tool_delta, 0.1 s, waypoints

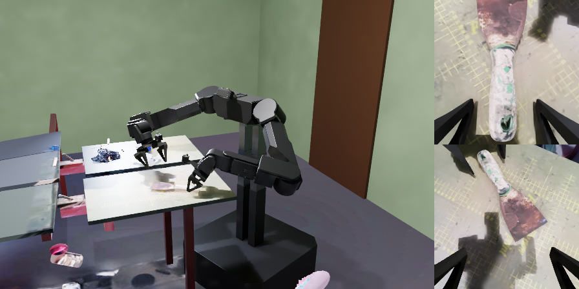R -272 699 1679, 40 83 -38, -68 -1 -73, 99. L -110 768 1588, -55 83 14, 23 -1 97, 74. Base. Camera 794, 0 34 94, 100 0 0

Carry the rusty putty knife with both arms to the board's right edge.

R500500500499500500500 L500499501501501500501 B500500499
